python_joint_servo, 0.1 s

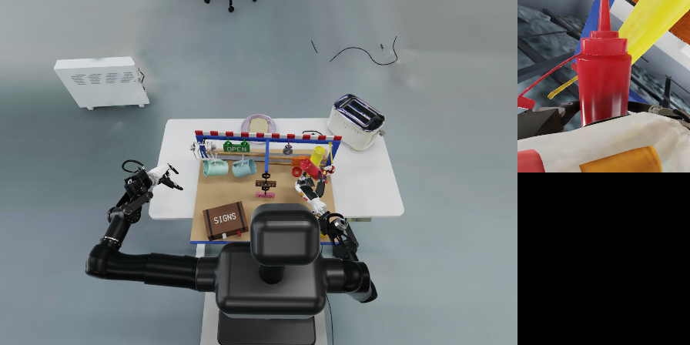R joints 1 -10 76 106 66 -14 -6, 459 -189 250, 89 -32 31, 44 78 -45, 45, tips -45 112 189, -51 183 199, -51 123 149, -71 125 142, -93 128 136. L joints -56 87 -35 -99 43 -29 28, 382 373 270, 4 -73 -68, 85 38 -37, 91, tips -1 110 174, -4 222 177, 17 140 131, 32 150 122, 53 158 115. Camera -172 33 1299, 51 1 -86, 3 -100 0
right.servo_j([0.019, -0.182, 1.318, 1.851, 1.154, -0.240, -0.110])
right.gripper.move(0.045)
right.move_thumb(-0.045, 0.112, 0.189)
right.move_index(-0.051, 0.183, 0.199)
right.move_middle(-0.051, 0.123, 0.149)
right.move_ring(-0.071, 0.125, 0.142)
right.move_little(-0.093, 0.128, 0.136)
left.servo_j([-0.986, 1.524, -0.607, -1.725, 0.744, -0.514, 0.486])
left.gripper.move(0.091)
left.move_thumb(-0.001, 0.110, 0.174)
left.move_index(-0.004, 0.222, 0.177)
left.move_middle(0.017, 0.140, 0.131)
left.move_ring(0.032, 0.150, 0.122)
left.move_little(0.053, 0.158, 0.115)

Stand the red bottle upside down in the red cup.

right.servo_j([0.077, -0.045, 1.298, 1.780, 1.196, -0.187, -0.086])
right.gripper.move(0.000)
right.move_thumb(-0.045, 0.111, 0.189)
left.gripper.move(0.093)
left.move_thumb(-0.001, 0.111, 0.174)
left.move_index(-0.004, 0.221, 0.177)
